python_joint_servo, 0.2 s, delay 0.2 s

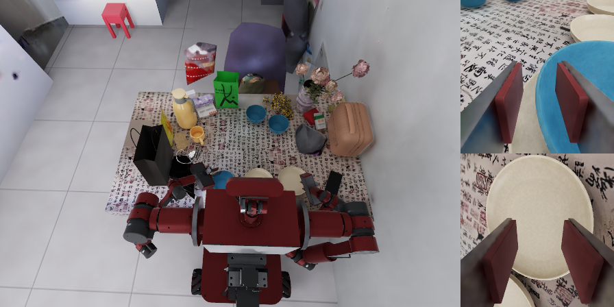R joints 87 -109 -63 -139 2 103 37, 291 -334 103, 50 4 -87, -80 -36 -48, 33. L joints -72 -73 128 -131 -23 46 22, 373 161 83, 47 -76 -44, -85 -53 2, 24. Camera -169 49 1375, 46 3 -89, 3 -100 -2
right.servo_j([1.524, -1.905, -1.107, -2.423, 0.034, 1.792, 0.644])
right.gripper.move(0.033)
left.servo_j([-1.258, -1.278, 2.230, -2.288, -0.407, 0.799, 0.387])
left.gripper.move(0.024)

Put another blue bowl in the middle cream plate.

right.servo_j([1.515, -1.902, -1.104, -2.423, 0.041, 1.787, 0.642])
left.servo_j([-1.273, -1.287, 2.235, -2.347, -0.380, 0.871, 0.342])
left.gripper.move(0.034)
